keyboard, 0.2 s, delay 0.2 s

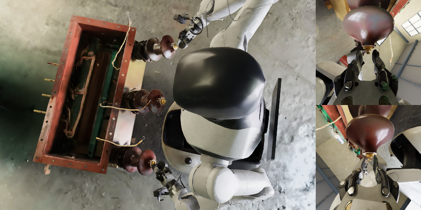R 110 1266 550, -64 59 -50, 66 75 4, 24. L -6 1268 -86, -58 41 71, -68 -71 -14, 23. Camera 2134, 0 99 17, 100 0 0

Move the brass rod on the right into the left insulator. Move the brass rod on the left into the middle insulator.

R> x2 L> f1 x1
